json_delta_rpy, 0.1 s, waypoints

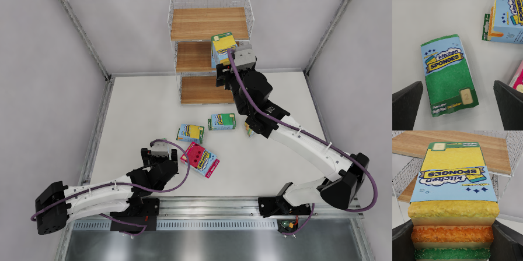R 368 -73 431, 97 21 9, 21 -98 7, 67. L 203 191 101, 93 3 -36, 0 -100 -9, 85. Camera -158 15 939, 49 3 -87, 0 -100 -4

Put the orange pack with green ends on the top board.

{"right": {"position": {"x": 18.9, "y": -14.5, "z": 14.7}, "rotation": {"roll": 1.3, "pitch": 2.4, "yaw": -7.2}, "grip": 0.32}, "left": {"position": {"x": -0.2, "y": 11.8, "z": -2.7}, "rotation": {"roll": -2.6, "pitch": -2.8, "yaw": 9.0}, "grip": 1.00}}
